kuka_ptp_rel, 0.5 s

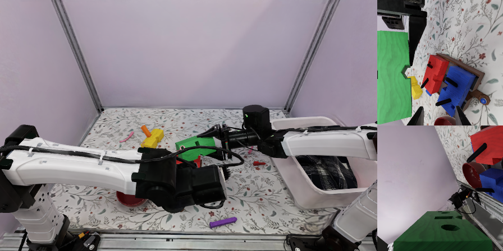R joints 40 92 52 20 -49 101, 244 -27 216, 0 98 -22, -43 -20 -88, 60. L joints -86 104 90 -57 -44 0, 135 5 197, 71 -21 -67, -70 -25 -66, 37. Camera -172 9 649, 77 2 -64, 2 -100 -1

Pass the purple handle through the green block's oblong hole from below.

R: PTP_REL {A1 -0.09, A2 0.19, A3 0.18, A4 0.33, A5 -0.06, A6 0.02}
R: GRIP(19.3)
L: PTP_REL {A1 1.21, A2 -1.48, A3 -9.00, A4 11.77, A5 19.17, A6 -3.21}
L: GRIP(36.2)
